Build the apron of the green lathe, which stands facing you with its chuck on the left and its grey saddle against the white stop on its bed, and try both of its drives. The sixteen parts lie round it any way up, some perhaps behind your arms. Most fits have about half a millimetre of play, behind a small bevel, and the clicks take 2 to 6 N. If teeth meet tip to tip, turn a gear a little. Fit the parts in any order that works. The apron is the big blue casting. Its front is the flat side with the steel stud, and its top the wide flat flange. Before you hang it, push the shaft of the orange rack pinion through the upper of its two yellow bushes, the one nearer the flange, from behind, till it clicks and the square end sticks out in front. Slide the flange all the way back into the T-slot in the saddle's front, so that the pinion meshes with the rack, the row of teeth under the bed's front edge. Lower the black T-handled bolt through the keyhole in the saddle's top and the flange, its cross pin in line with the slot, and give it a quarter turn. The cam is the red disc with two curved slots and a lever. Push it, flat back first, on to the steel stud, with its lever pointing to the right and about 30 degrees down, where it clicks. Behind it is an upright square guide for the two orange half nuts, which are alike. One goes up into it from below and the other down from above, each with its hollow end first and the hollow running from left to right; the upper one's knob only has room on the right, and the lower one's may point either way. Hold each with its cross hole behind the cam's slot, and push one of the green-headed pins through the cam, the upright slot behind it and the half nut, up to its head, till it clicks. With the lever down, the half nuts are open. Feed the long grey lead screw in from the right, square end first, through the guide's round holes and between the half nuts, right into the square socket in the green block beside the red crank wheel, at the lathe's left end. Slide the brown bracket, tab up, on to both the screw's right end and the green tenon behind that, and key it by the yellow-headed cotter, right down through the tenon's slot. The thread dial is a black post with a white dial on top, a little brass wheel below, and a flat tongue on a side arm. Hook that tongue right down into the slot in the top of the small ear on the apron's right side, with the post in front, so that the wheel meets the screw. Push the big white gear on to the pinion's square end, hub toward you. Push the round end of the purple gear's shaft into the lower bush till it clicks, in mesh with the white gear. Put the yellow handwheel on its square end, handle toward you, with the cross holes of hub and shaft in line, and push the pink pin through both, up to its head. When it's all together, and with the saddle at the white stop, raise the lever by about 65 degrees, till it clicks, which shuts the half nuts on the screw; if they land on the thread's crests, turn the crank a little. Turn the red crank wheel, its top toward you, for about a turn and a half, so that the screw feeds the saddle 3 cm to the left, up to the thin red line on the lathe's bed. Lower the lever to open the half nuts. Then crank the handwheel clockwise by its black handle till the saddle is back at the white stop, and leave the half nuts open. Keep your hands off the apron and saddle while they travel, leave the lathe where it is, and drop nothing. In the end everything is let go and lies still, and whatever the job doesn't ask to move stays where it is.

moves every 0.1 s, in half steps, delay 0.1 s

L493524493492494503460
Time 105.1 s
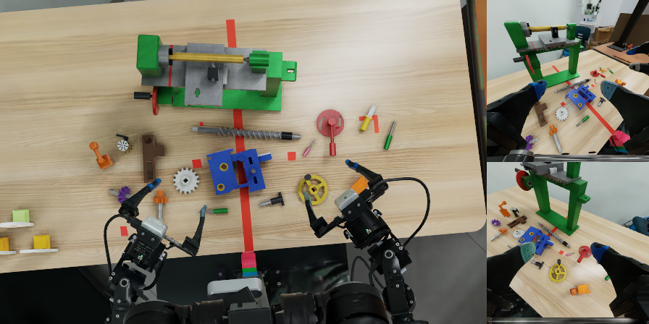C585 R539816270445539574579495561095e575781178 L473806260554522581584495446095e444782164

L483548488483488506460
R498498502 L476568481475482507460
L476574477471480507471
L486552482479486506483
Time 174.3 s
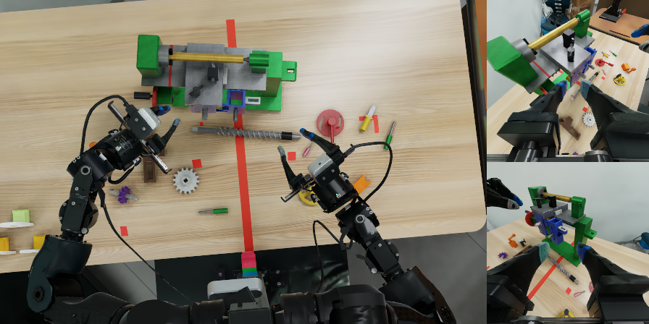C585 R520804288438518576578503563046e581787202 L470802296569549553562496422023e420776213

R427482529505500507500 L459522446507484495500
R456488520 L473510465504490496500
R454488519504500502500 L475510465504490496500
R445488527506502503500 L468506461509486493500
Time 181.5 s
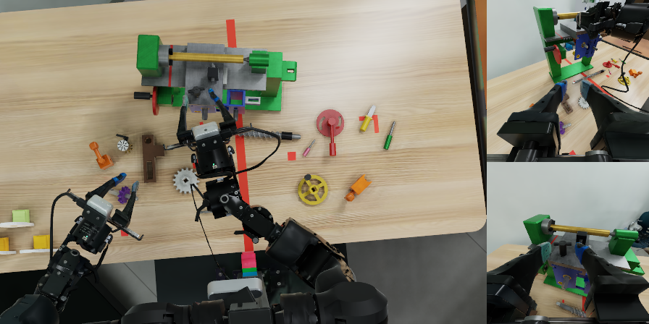C585 R478795308472505596596504527040e536799226 L448811267555530578582496443023e412752195

R515502495500498500500e506506481
R518502498e506508479
R518504500
R510500499
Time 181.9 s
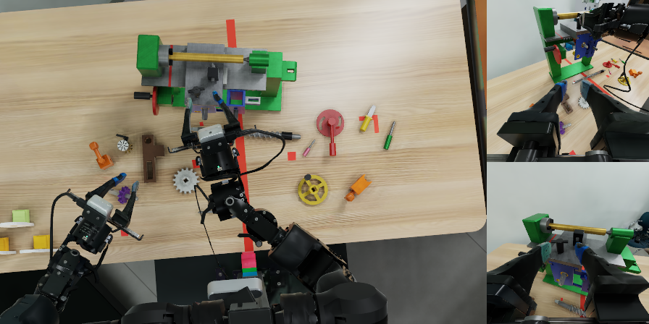C585 R480795307471505596596504528040e537800223 L448811267555530578582496443023e412752195

R506502499
R504502498
hold
hold
hold
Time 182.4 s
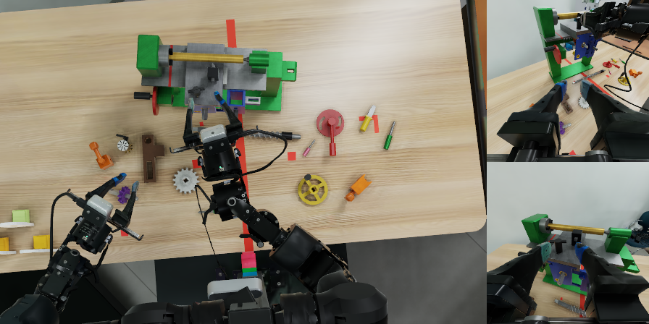C585 R481795307471505596596504528040e538800223 L448811267555530578582496443023e412752195

hold
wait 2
R498500504
R497500508498498498500
R495500508
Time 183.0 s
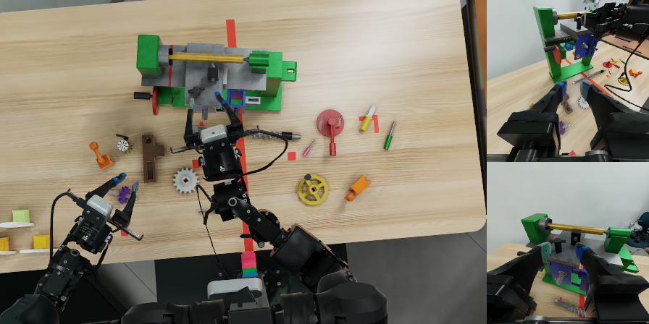C585 R481796307471506596596504529040e538800223 L448811267555530578582496443023e412752195

R495496510502500500500
R497498510
R497500508
R495498506
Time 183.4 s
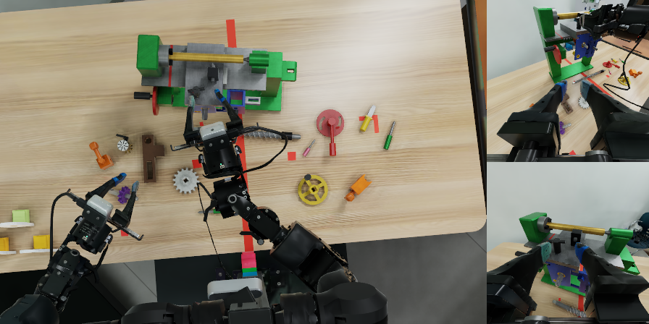C585 R481796309471506596596503529040e538800224 L448811267555530578582496443023e412752195

R496498502
R496496502
R496496502
R496496502
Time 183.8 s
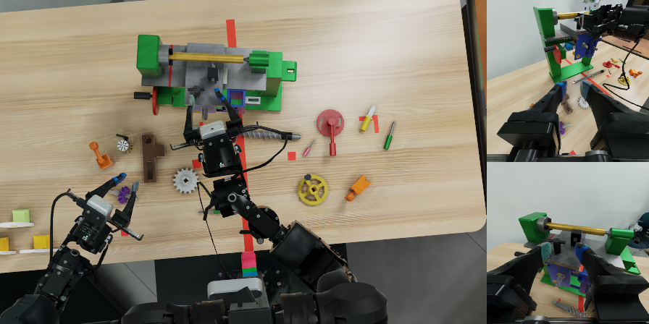C585 R480796309471506596596503529040e537800224 L448811267555530578582496443023e412752195

hold
hold
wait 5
R516504478498502502500
R535506455496504504500
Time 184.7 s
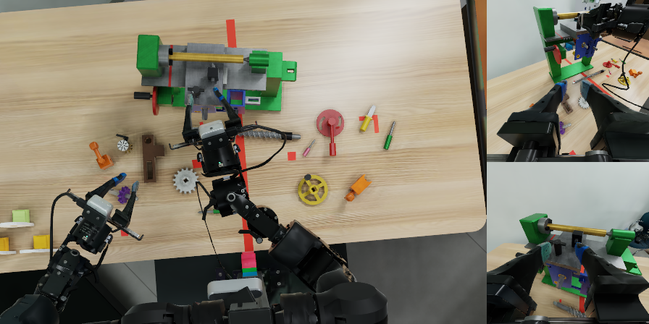C585 R480795309471506596596504529040e538800223 L448811267555530578582496443023e412752195

R559512458493508509500
R567516471491510513500
R572514481492514515500e518508442
R574514482493514513500e513504437
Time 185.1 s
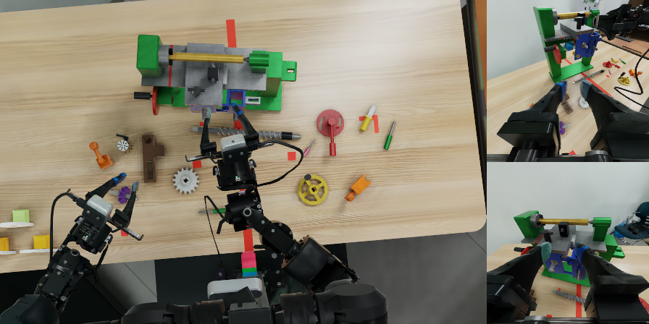C585 R493797302477508597597513522040e544802214 L448811267555530578582496443023e412752195

R574518480490514515500
R570512481490512515500
R572518483491512511500
R574520483491512511500
